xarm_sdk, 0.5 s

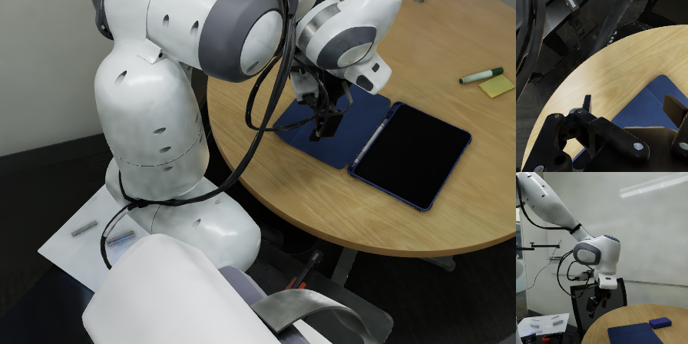R 392 22 165, -17 24 -96, 69 72 6, 88. Camera -333 -362 1120, 48 34 -81, 57 -82 0
arm.set_servo_cartesian([392.4, 22.4, 164.8, 176.7, -16.8, 137.1])
arm.set_gripper_position(850)

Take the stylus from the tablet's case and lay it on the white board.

arm.set_servo_cartesian([421.4, -33.4, 117.6, 175.0, -25.2, 122.3])
